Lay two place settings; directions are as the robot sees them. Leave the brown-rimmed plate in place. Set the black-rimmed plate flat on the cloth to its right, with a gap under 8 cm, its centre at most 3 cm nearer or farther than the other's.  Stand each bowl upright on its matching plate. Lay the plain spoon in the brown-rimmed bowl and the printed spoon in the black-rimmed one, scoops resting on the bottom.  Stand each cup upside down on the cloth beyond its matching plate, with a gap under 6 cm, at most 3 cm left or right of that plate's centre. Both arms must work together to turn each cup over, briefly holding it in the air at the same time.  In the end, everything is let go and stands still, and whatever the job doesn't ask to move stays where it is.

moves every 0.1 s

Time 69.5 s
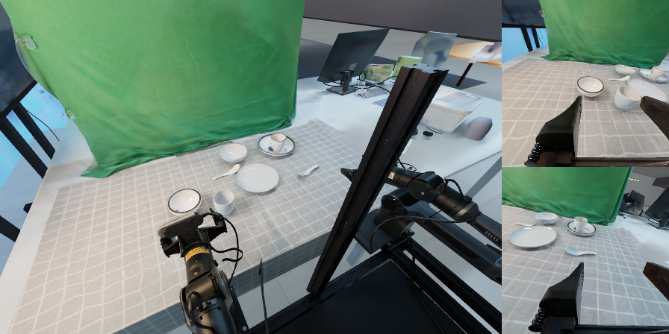C541 R589621393460536584585482549099 L458620334466527590592489538099

R500500500498500500460 L500500501498500499460
R499500501496500499460 L500499502497501498460
R498501502490502499460 L501499506492502495460
R497501504485503498473 L501496510489503493473
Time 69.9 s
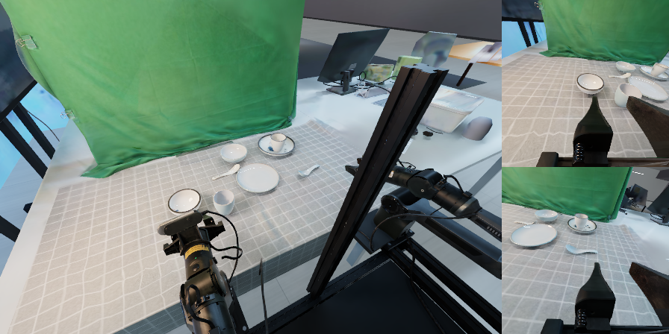C541 R589621393460540583585483549052 L458621334467532589592489539052

R493502507478505499486 L501493519484504491487
R491503510472508500500 L501493526481505489500
R488505514469512501500 L501494536479506488500
R486507516467516502500 L502495543479507488500
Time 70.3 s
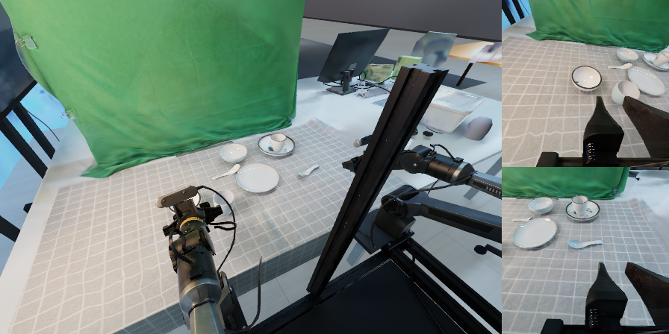C541 R586622395465562570589499546038 L458619341475553581592487537039

R485510519468520503500 L503497552480507488500
R485511521468523503500 L504498558481507489500
R483513521469526504500 L505500565483506490500
R481515521469529504500 L504502569485505491500
